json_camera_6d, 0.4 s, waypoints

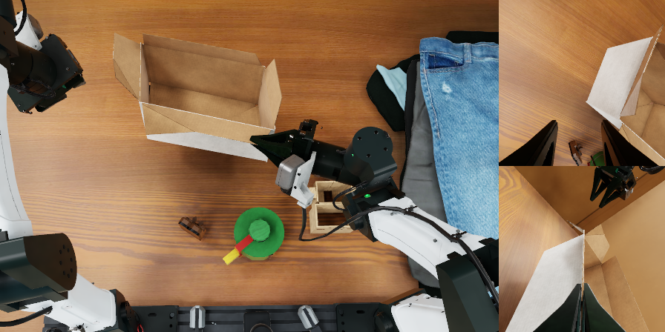R 12 -41 699, -96 -28 10, 17 -81 -56, 3. L -283 -126 665, 10 1 100, 82 -57 -7, 36. Camera 866, 2 -32 -95
{"right": {"position": [0.012, -0.041, 0.699], "rotation": [-0.237, 0.517, -0.823, 0.173, -0.811, -0.559], "gripper": 0.003}, "left": {"position": [-0.283, -0.126, 0.665], "rotation": [-0.570, -0.819, 0.065, 0.816, -0.573, -0.071], "gripper": 0.036}}

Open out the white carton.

{"right": {"position": [0.014, -0.041, 0.727], "rotation": [-0.301, 0.527, -0.795, 0.186, -0.785, -0.591], "gripper": 0.000}, "left": {"position": [-0.282, -0.126, 0.671], "rotation": [-0.563, -0.823, 0.080, 0.820, -0.568, -0.069], "gripper": 0.036}}
